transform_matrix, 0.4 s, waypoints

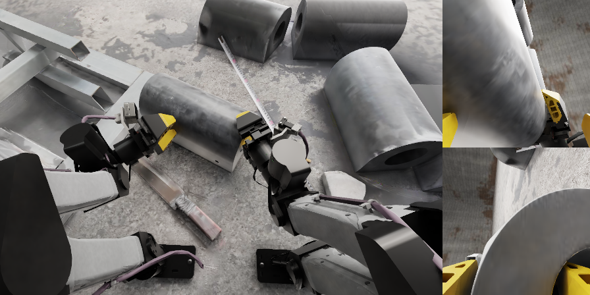R 325 -38 129, 89 42 -18, -9 -22 -97, 58. L 303 148 142, 63 -78 -7, -19 -24 95, 94. Camera 57 4 559, 42 3 -91, 4 -100 -2
right matrix: 0.447 -0.092 0.890 0.325 -0.881 -0.216 0.421 -0.038 0.153 -0.972 -0.177 0.129; gripper: 0.058
left matrix: 0.754 -0.193 0.628 0.303 0.584 -0.242 -0.775 0.148 0.302 0.951 -0.069 0.142; gripper: 0.094

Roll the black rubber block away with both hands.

right matrix: 0.447 -0.095 0.889 0.326 -0.882 -0.213 0.421 -0.039 0.149 -0.972 -0.179 0.129; gripper: 0.053
left matrix: 0.751 -0.196 0.631 0.302 0.586 -0.242 -0.773 0.147 0.305 0.950 -0.067 0.142
